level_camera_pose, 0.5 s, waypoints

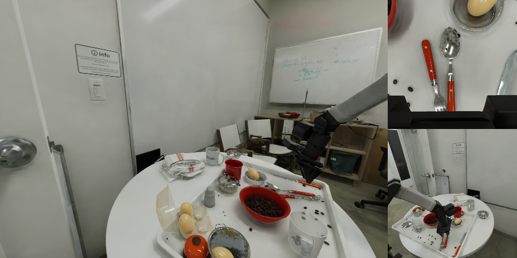R 485 342 542, -30 95 8, 30 2 95, 34. Camera 426, 0 24 97, 100 -1 0
R621586386470595508530502595034

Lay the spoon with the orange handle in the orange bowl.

R613601388470595507529502596035
